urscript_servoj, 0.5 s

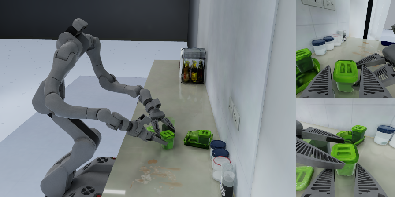R joints -67 -45 5 -102 30 -25 27, 563 -293 50, 73 42 -54, 50 -87 0, 63. L joints 35 -6 31 -77 8 23 -30, 583 -263 92, 48 -79 -38, -85 -52 0, 91. Camera 643 -1827 873, -10 93 -34, 99 11 0
servoj([-1.1659, -0.7843, 0.0853, -1.7864, 0.5287, -0.4323, 0.4719]) # right
rq_move(121) # right
servoj([0.6053, -0.1028, 0.5382, -1.3493, 0.1424, 0.4005, -0.5183]) # left
rq_move(62) # left

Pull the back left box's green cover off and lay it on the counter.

rq_move(207) # right
servoj([0.5788, -0.0969, 0.5563, -1.3171, 0.1161, 0.3851, -0.5108]) # left
rq_move(73) # left
